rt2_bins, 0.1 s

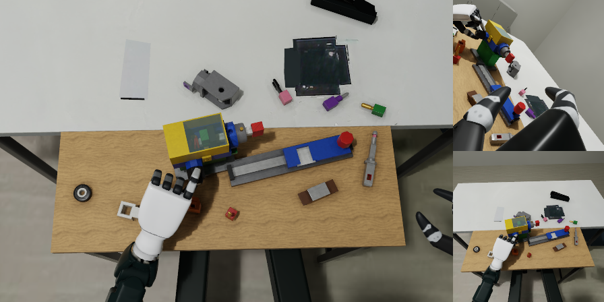R 335 -299 228, 56 82 -5, 67 -42 61, 41, tips 9 66 189, 25 125 187, 7 87 132, -14 98 127, -34 112 121. L 409 100 111, 79 -57 -24, 24 -7 97, 30, tips 11 101 183, 1 138 195, 15 94 146, 37 102 140, 57 114 131. Camera 180 39 1017, 29 0 -96, 1 -100 0

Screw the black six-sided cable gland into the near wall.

0 128 128 128 128 128 128 137 128 128 128 128 128 128 128 128 128 128 128 128 128 128 128 128 128 128 128 128 128 134 128 128 128 128 128 128 128 128 128 128 128 128 128 128 128
